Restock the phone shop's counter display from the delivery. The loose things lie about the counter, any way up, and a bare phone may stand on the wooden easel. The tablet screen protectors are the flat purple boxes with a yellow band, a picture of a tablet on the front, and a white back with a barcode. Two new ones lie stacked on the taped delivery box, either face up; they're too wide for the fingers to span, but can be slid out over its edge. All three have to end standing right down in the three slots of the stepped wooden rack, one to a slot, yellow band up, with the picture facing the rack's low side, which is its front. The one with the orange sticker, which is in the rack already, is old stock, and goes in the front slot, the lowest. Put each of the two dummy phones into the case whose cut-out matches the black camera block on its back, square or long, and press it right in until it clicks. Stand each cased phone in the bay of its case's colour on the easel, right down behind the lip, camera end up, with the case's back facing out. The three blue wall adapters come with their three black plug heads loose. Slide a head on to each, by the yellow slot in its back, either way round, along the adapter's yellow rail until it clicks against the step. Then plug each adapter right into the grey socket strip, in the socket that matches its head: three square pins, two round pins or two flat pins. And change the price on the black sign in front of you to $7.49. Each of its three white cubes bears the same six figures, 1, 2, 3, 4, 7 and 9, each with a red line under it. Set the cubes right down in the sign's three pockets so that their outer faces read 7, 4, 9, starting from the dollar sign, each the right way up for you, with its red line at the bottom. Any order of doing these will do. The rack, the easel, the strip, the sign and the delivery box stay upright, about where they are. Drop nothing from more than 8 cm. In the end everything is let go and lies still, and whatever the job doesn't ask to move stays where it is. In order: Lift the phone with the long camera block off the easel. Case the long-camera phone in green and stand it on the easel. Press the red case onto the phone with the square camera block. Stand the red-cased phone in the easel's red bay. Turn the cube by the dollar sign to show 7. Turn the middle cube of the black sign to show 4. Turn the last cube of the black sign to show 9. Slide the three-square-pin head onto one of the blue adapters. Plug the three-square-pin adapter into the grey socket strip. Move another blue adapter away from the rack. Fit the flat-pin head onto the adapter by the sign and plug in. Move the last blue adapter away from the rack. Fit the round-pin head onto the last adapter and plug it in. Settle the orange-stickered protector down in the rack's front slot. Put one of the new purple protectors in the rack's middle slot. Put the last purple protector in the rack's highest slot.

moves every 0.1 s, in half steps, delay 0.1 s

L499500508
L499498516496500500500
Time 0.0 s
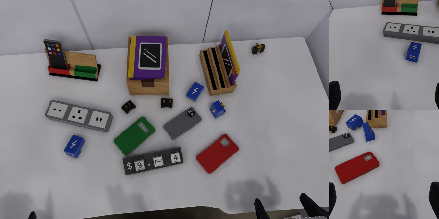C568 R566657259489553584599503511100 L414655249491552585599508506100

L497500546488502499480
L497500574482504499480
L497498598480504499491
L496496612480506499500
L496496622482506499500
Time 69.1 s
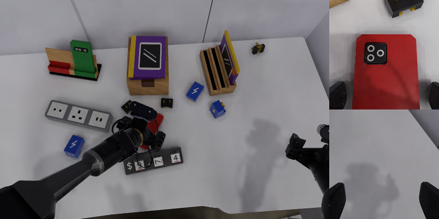C568 R591656292523572565594500467079 L486699313520586547591501459087

L483436479487498507500
L487442489477498512500
L492454499469498514500
L494464504465500514500
L490482503471500512500
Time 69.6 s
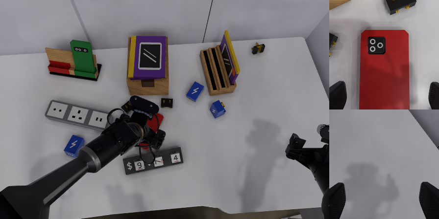C568 R591656292523572565594500467079 L486690310514593535591502459087

L488490501479500509500
L490490501492498503500
L492490505
L493488508
L493488508
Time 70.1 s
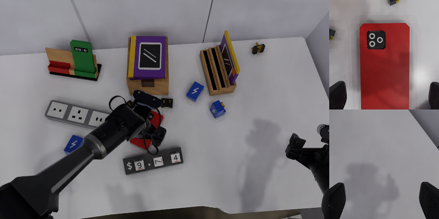C568 R591656292523572565594500467079 L485689310510597524590501457087

L493488508
L496490506
L498492502
L500494500
L500496500
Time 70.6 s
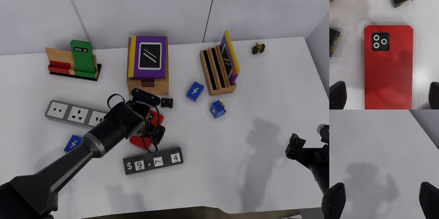C568 R591656292523572565594500467079 L484689311509597524591501458087

L500496500
L500496500
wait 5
L504518506
L505530510
L505532510
L505540510
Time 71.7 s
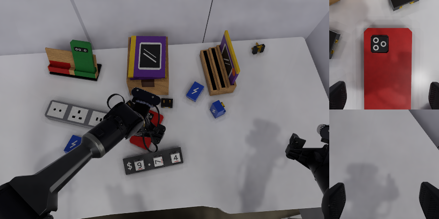C568 R591656292523572565594500467079 L485689311510596525591501458087

L503542508
L501540508
L501538508
L502532506
L502530506
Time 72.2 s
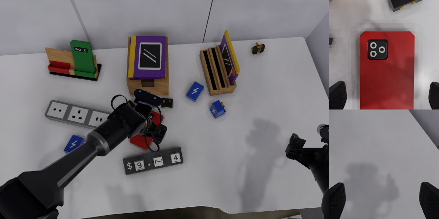C568 R591656292523572565594500467079 L486693313511596525591501458087

L500530506
L500532506
L500530504
L500524502
L498520502
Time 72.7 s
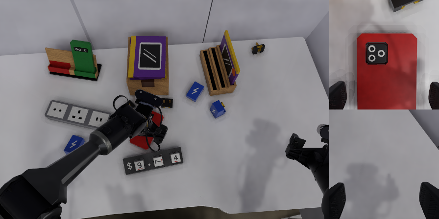C568 R591656292523572565594500467079 L486696314511596525591501458087

L498518502
L498518502
L498518502498498502466
L498514500498498502466
L498508500500498500480
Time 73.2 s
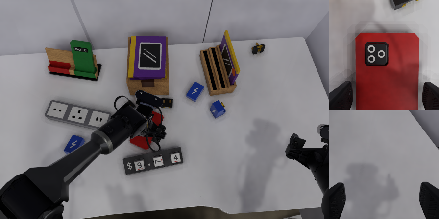C568 R591656292523572565594500467079 L486698314510596524591501459069

L498504500500500500489
L498504500500500500489
L500504500500500500489
L500504500
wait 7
L498496500
L498488498
L500462496
L500436496
L482414501504500498490
L469398510512498495490
L434402530529492488490
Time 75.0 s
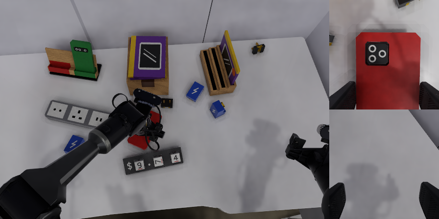C568 R591656292523572565594500467079 L485693313509597524592501460065

L403416542539486485490
L382434558547484483490
L379438570553484482490
L382438578559484482490
L384436582561486484490
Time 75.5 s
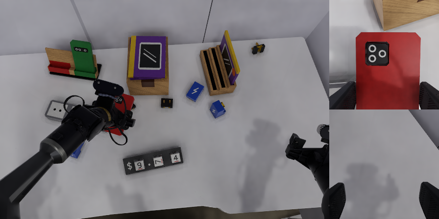C568 R591656292523572565594500467079 L462682322514586549596501471065

L393430595565488482490
L399424603569490481490
L397432599565490486490
L390446591559490492490
L390452591555492492490
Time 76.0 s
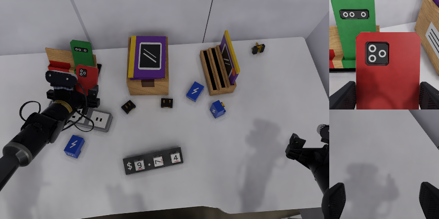C568 R591656292523572565594500467079 L438674341514557581598500482065

L393450593557496492490
L399448595561498490490
L401444600565500490490
L422456589557502492490
L441468576548504497490
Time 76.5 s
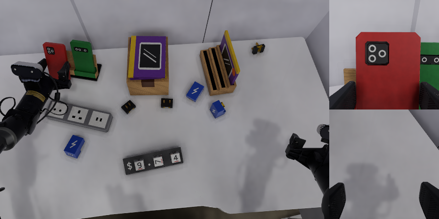C568 R591656292523572565594500467079 L415672360513524596599499487065

L474486558532504498490
L497496544520504501490
L506492528512502501490
L507484520510500503490
L507474515510500503490
